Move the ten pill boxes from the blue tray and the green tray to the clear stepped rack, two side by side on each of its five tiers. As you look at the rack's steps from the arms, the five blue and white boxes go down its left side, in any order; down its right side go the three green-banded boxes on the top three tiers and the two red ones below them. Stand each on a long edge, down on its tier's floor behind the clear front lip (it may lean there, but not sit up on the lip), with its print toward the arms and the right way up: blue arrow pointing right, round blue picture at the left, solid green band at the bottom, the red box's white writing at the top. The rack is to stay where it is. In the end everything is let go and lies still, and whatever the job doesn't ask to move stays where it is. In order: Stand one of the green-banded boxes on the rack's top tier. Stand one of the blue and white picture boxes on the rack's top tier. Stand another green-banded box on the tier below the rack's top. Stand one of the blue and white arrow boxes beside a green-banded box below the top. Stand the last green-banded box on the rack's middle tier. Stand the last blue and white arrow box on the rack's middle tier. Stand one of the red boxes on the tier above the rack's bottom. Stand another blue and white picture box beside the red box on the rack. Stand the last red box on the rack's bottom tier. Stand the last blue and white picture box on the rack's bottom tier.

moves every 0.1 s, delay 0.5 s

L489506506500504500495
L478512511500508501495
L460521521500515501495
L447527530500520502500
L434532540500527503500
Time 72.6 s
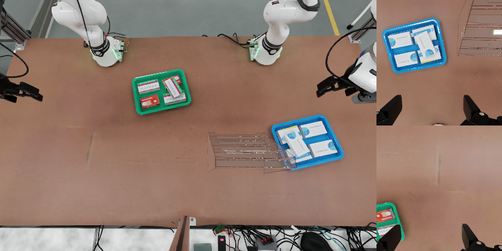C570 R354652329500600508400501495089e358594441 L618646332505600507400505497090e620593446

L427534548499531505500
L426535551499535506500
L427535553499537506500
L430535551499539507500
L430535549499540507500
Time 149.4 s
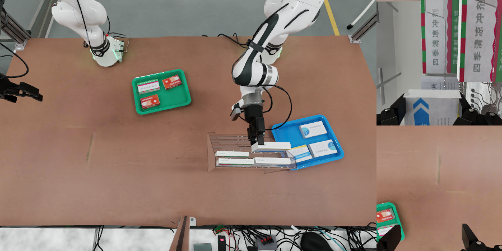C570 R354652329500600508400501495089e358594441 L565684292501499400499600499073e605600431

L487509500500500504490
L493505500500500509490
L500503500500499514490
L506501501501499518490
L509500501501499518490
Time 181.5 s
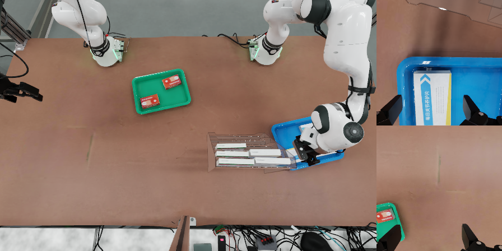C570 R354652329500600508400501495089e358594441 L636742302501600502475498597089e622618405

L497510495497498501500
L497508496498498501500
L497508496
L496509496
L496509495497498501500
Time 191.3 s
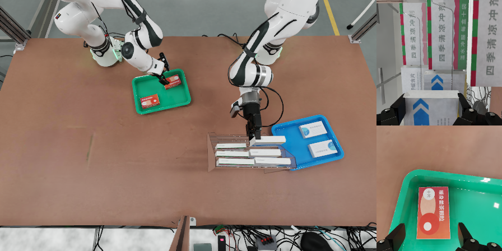C570 R462745415537591518540501408080e383597447 L568697302500499400499600499073e601602429

R504513502 L479511500500501505490
R503508502 L482505500500500504490
R503507501 L490502501499499509490
R503507501 L499500501499499514490
R503506501 L505500502500498518490
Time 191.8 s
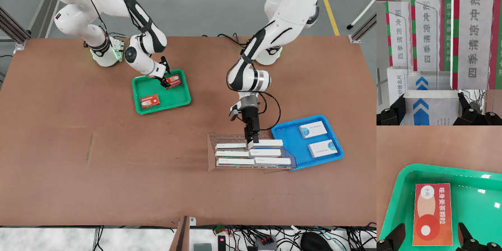C570 R462753416537591517540501408080e389600443 L567704300500500400499600500073e599605425

R503506501 L508500502500498519490
R502505501 L509499502500499516490
R502505500 L509499503500499515490
R502504500 L509499504500499516490e501497504
R502503500 L508500505500500515490e500497504
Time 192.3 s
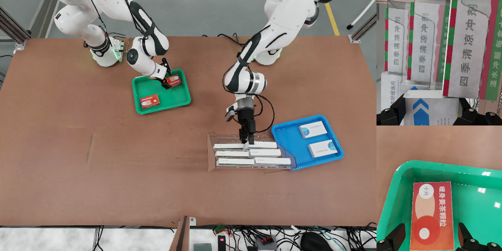C570 R463756416537591517540501408080e392602440 L563707299498500400488599500073e597607422

R502502500 L506499506500500510490
L504498506500500505490
L502498506
L500498506
R501498500 L500498506
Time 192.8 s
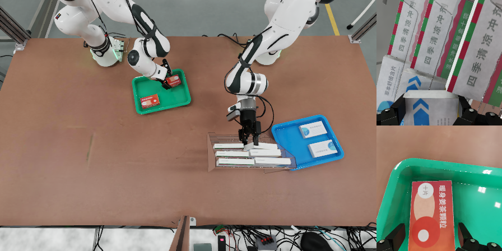C570 R463759417537591517540501408080e394603439 L566707299499500400466594500073e598608422

L500498506
L500498506
L500498506
L500498506
L500497506
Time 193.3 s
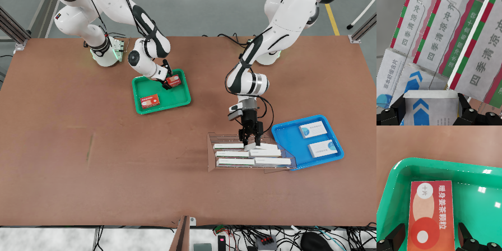C570 R463759417537591517540501408080e395604439 L567707299499500400460592500073e598608422

L500497505
L501497504
L501497504
L502497504
L502497504
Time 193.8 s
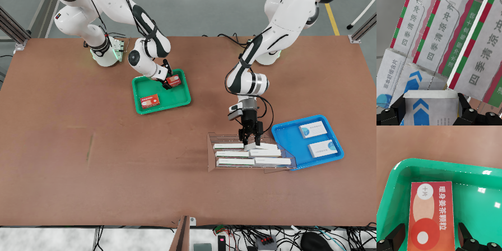C570 R464759417537591517540500408080e395604439 L567708299499500400460592500073e597608422

L502497503
L502497503
L502497503
L502497503
L502497503
L502497503
L502497503
L501497503
L501497502
L500497501
L500497500
L500497500
L500498500
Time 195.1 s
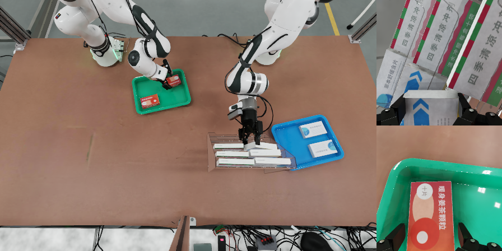C570 R464759417537591517540500408080e394604438 L567708300499500400460592500073e597607422

hold
hold
hold
R499500501500500500460 L499500500500499500515
R499500501500500500460 L500500500500499500515
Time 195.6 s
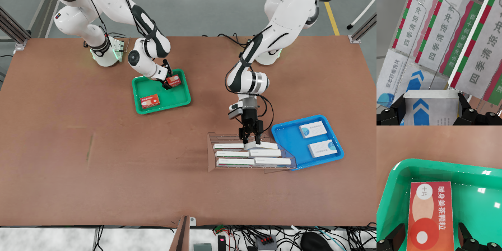C570 R464759416537591516540500408080e394604439 L567707300499500400460592500073e598607423

R499500501500500500460 L500500499500499500515
R499501501500500500460 L500500499500499499512
R498502502500500500460
R498502502500500500460
R498502502
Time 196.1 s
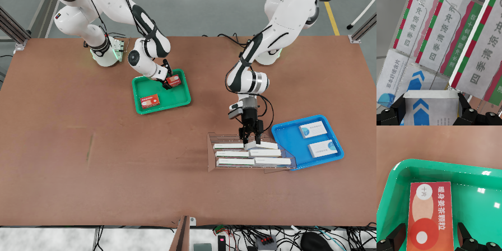C570 R464759416537591516540500408069e394604439 L567707300499500400460592500075e598607423

R498502502
R498502502
R499501502
R499501501
hold
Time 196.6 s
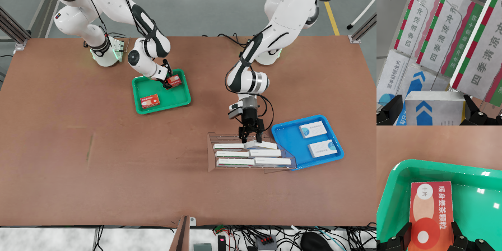C570 R464759416538591516540500409060e394604439 L567706300499499400460592500088e598607423

hold
R500497500 L500501503
R500493500 L500501507
R501481499 L500501514
R502469498 L500501521
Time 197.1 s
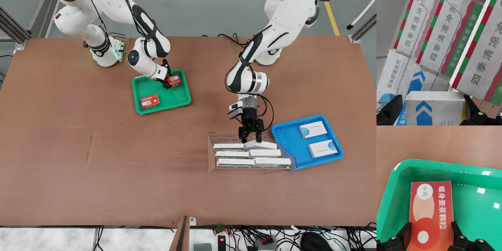C570 R464759417538591516540500408060e394604439 L567707300499500400460592500088e598607423

R505450495496499500490 L505499533
R508435492493498499490 L509496542
R515421484487497499490 L526495550508497497500
R522412479483497499490 L542493554514493494500
R528417475482497501490 L560495550524487489500
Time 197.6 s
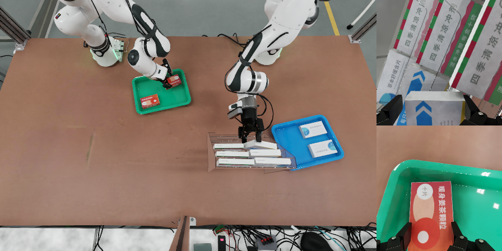C570 R464757416538591516540499409060e393603440 L567707301500500400461592500088e598606424

R531426472481498502490 L571495545530484487500
R534441466481498505490 L575496533534481486500
R539451459481498506490 L575498522534481486500
R547459449480498507490 L569502512533482487500
R553464443479498508490 L563507505532483488500
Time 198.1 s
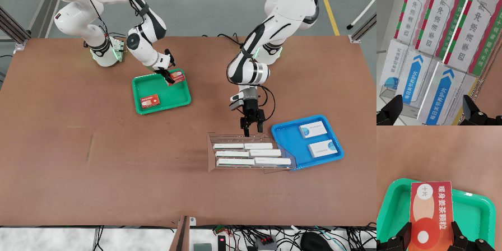C570 R471734409538592504545485412060e381596450 L573710315505510401465593507088e601601431

R561472437476497507490 L559511498532484490500
R568480433473496506490 L557513492532486491500
R572490429470496504490 L559515486532489494500
R573497427468496502490 L562518482532491496500
R574504425466496500490 L565522477532496499500
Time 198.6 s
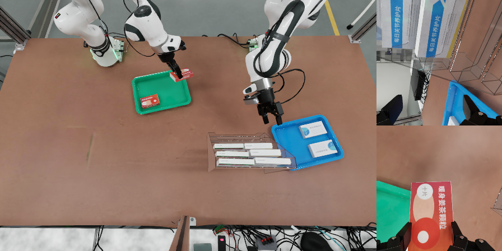C570 R483711397534592480551464422060e375594455 L599711328535548419476588542088e614593447

R575507425465496499490 L567526472531499501500
R577512422463497498490 L567528468529503502500
R579514419461498497490 L568529465527505503500
R576519421463499498490 L565530463525507503500
R573522425466500498490 L563530462523507503500
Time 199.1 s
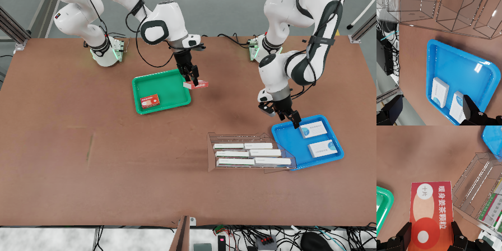C570 R503701375532580448559441445060e386599444 L620714330551573454473564572088e618593446

R566523432472500499490 L560531462522506502500
R560522437476500499490 L557532463522504500500
R550518445480500499490 L548532466519502499500
R543515451483500499490 L541532468517501499500
R535512461487499499490 L533531472514500499500
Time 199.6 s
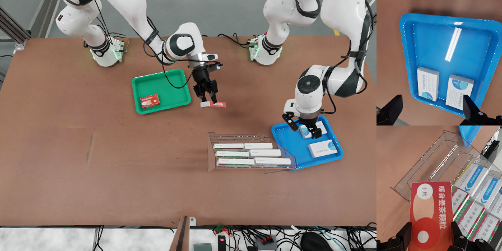C570 R524704349534550420561424478060e407615434 L643721323544588483474531591088e619598433

R530509468490498500490 L528529477512500499500
R524506474493498500490 L522526482508499498500
R519505478494498500490 L518522487505499498500
R514505483496498500490 L514518491503499499500
R512507488497498500490 L512514495503499499500
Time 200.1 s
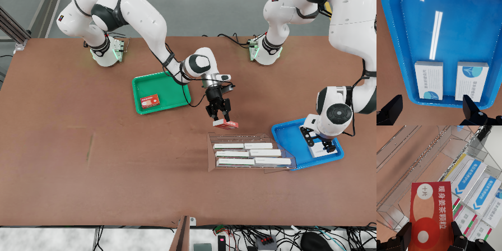C570 R539712329531532410561421493060e423638428 L660729314541591501478508597088e621607417

R511507493498497500490 L511510496
R510508497498497500490 L511508497
R510507499498497501490 L511507497
R509507499498497501490 L511507497
R509507499498497501490 L511507497
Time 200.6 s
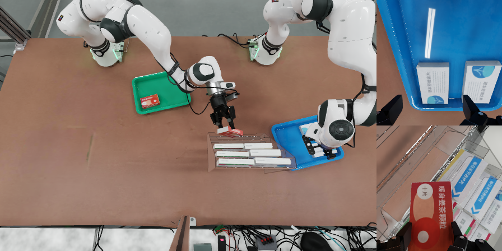C570 R543713321530527408560420497060e426649424 L664736310541591507479502598088e622615408

R509507500498497500490 L510508498
R509507500498498500490 L510508498
R509507499498498500490 L510508498
R509507499498498500490 L511508498
R509507499498498500490 L511508498
